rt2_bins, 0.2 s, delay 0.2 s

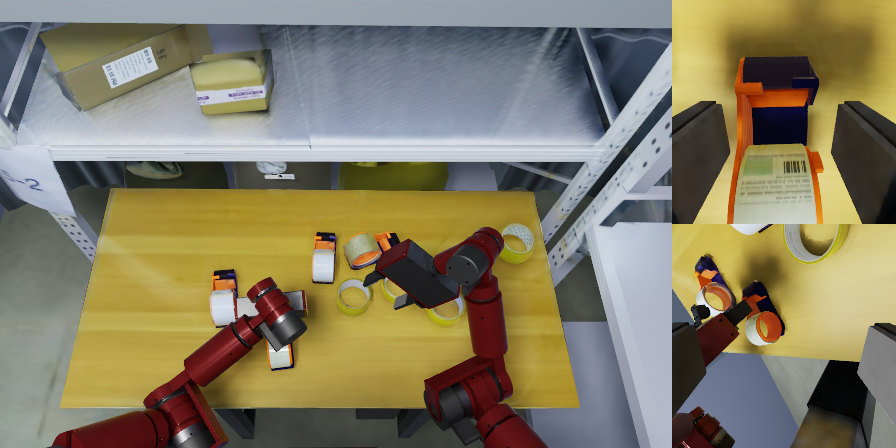R 439 -140 236, 0 58 -82, -37 -76 -54, 78. L 435 99 88, 15 -3 -99, 11 -99 4, 51. Camera 12 -7 1307, 48 -3 -88, -1 -100 2

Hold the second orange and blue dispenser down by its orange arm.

0 128 128 128 128 128 128 3 132 128 114 129 141 128 7
